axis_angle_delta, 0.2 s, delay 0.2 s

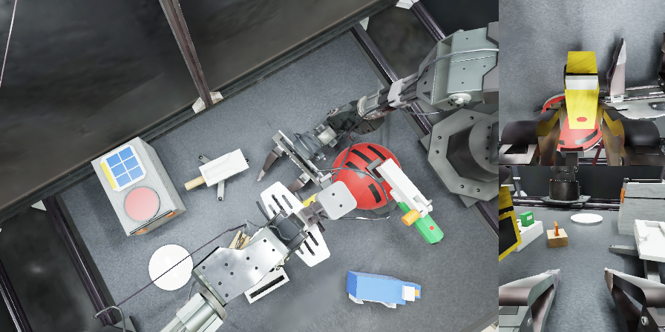R 176 -22 24, -19 97 -15, 98 19 1, 49. L 94 -51 112, 2 -43 -90, 100 5 0, 29. Camera 131 52 753, 15 -8 -99, -51 -86 0

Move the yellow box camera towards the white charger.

right position: -0.2 0.0 -0.3; rotation: -0.44 0.33 0.83 0.5; gripper: 5.0
left position: 5.4 4.6 1.2; rotation: -0.21 -0.05 0.98 5.8; gripper: 0.0
